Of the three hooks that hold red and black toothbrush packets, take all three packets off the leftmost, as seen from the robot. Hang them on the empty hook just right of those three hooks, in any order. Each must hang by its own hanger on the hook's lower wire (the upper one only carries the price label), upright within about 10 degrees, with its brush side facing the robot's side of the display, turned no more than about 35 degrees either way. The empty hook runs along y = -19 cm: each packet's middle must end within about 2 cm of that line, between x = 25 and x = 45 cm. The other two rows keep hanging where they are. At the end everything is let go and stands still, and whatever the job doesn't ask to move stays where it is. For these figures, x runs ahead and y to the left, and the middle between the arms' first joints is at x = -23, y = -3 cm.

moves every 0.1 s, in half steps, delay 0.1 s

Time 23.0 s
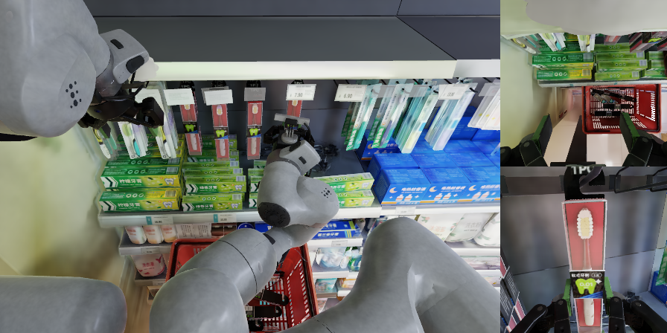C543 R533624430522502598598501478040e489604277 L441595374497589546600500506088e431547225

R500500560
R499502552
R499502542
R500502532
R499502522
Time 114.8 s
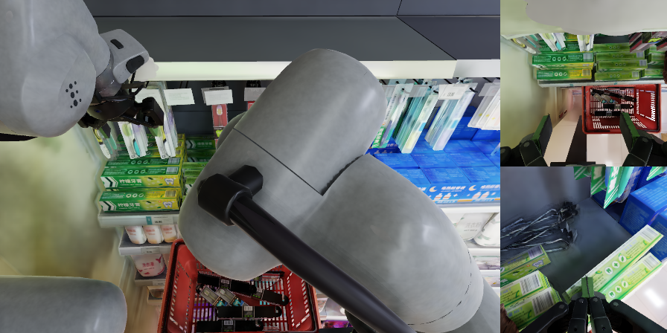C543 R562660411539564566587499450001e508548299 L441595374497589546600500506088e431547225

R480428463515502491540
R469422456521502487535
R469420456525500482540
R473414460529500480540
R484418471529502482540
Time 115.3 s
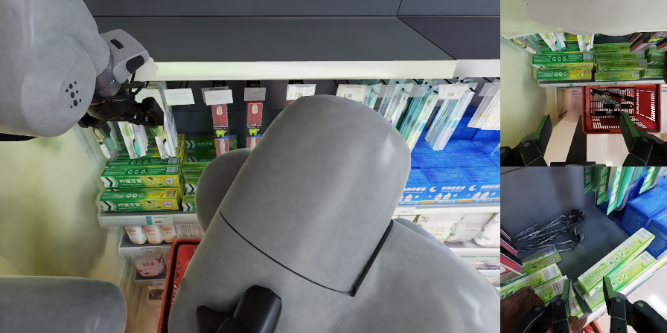C543 R556652406539561569587500451044e507549281 L441595374497589546600500506088e431547225

R495426478527506486531
R505442488521508491518
R514458493516508495505
R516468497512508499500
R516478497508508503500
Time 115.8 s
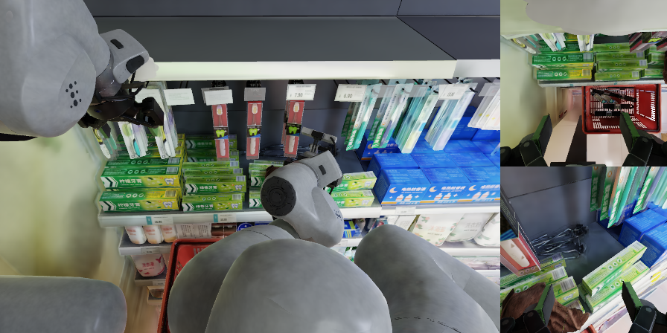C543 R551643402542549576588496453088e505564259 L441595374497589546600500506088e431547225

R514484495506508504500
R514486495506506506500
R510488495506504504500
R504490496e501512484
R500492496
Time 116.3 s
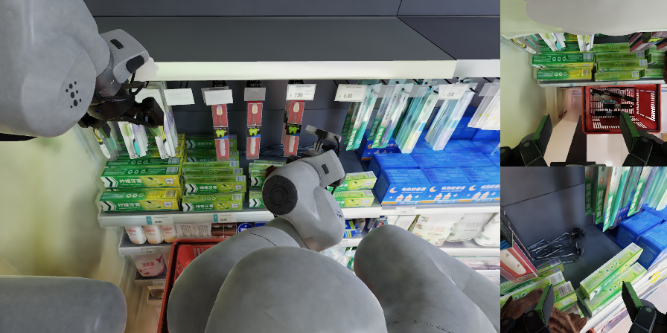C543 R553641402544548576587499450088e504565259 L441595374497589546600500506088e431547225

R498496496
hold
R502504498498498494500
R504504500
hold
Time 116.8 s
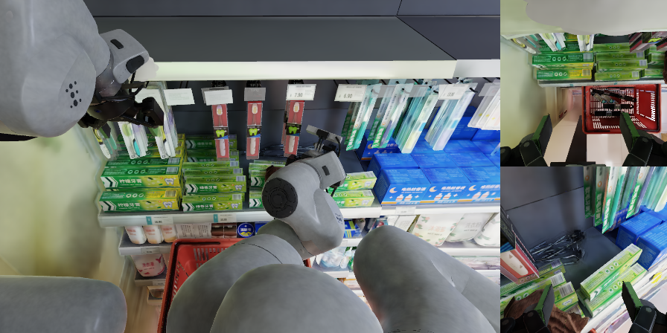C543 R553640402544547577587500450088e505567256 L441595374497589546600500506088e431547225

hold
hold
hold
hold
hold
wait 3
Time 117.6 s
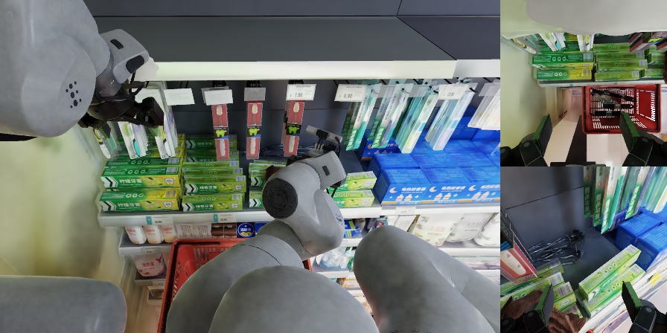C543 R554640401544546577587499450088e505567256 L441595374497589546600500506088e431547225

R496502502
R494502502
R494502502
R494502502
R496500502
hold
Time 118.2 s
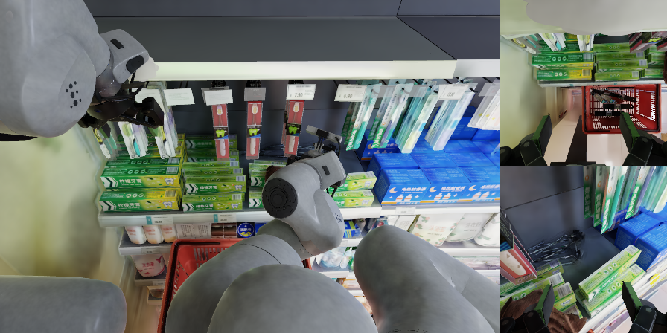C543 R554640402544546577587499450088e504567256 L441595374497589546600500506088e431547225

hold
hold
hold
hold
hold
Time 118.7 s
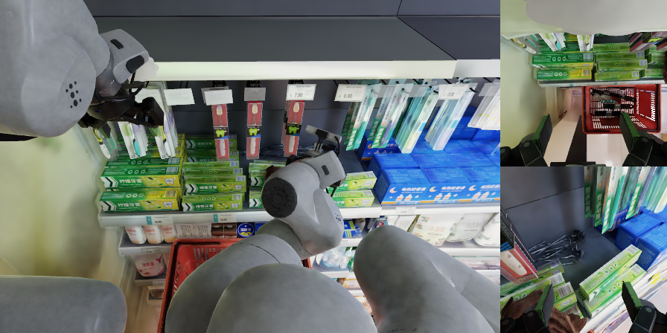C543 R553640402544546577587499450088e504567256 L441595374497589546600500506088e431547225

done
